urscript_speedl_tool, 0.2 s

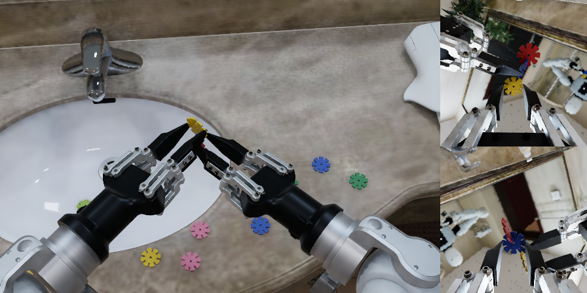R -18 681 422, -76 -1 64, -59 -38 -71, 31. L -36 649 418, 64 0 77, -71 39 59, 31. Camera 963, 0 85 52, 100 0 0

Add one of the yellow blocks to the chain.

speedl(in_tool([0.000, 0.000, 0.003, 0.00, 0.00, 0.00]), a=5) # right
rq_move(212) # right
speedl(in_tool([0.006, -0.001, -0.002, 0.00, 0.02, 0.00]), a=5) # left
rq_move(211) # left
